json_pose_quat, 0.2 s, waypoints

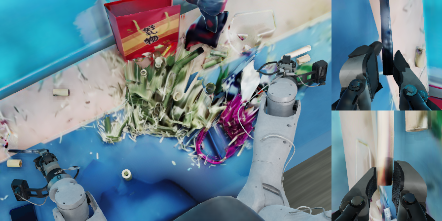R 464 -602 50, 54 -67 -51, -57 15 -81, 17. L 574 235 54, 84 15 -52, 54 -23 81, 11. Camera 188 20 1246, 26 -15 -96, -49 -87 0
{"right": {"position": [0.464, -0.602, 0.050], "rotation": [0.082, -0.431, 0.755, -0.487], "gripper": 0.017}, "left": {"position": [0.574, 0.235, 0.054], "rotation": [0.249, 0.662, 0.566, 0.423], "gripper": 0.011}}

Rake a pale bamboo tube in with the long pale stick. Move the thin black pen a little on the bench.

{"right": {"position": [0.472, -0.602, 0.064], "rotation": [0.076, -0.460, 0.737, -0.491], "gripper": 0.000}, "left": {"position": [0.596, 0.197, 0.067], "rotation": [0.271, 0.692, 0.531, 0.407], "gripper": 0.000}}
